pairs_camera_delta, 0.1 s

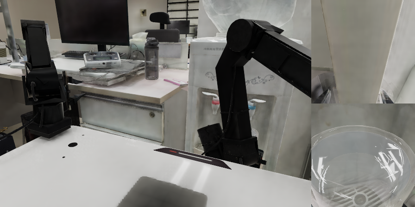R 270 144 656, 64 2 76, 75 17 -64, 75. L -331 -69 950, 64 -21 74, 0 -96 -28, 51. Camera 230, 0 -94 -33

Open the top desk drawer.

R: position x=-1 y=+4 z=+4 rotation rx=+0.3 ry=-0.6 rz=+0.2 grip=-41 | L: position x=-2 y=-2 z=+2 rotation rx=+0.1 ry=-0.7 rz=-0.2 grip=-1
